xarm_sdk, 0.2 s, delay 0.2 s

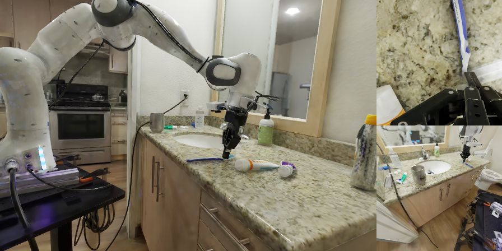R 416 -530 20, -13 13 -98, 74 67 -1, 0. Camera -214 -825 214, 80 59 -14, 60 -80 5
arm.set_servo_cartesian([416.1, -530.4, 19.7, -179.7, -10.5, 132.1])
arm.set_gripper_position(3)

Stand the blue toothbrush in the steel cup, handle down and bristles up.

arm.set_servo_cartesian([417.7, -532.1, 18.3, -180.0, -10.5, 131.9])
arm.set_gripper_position(0)
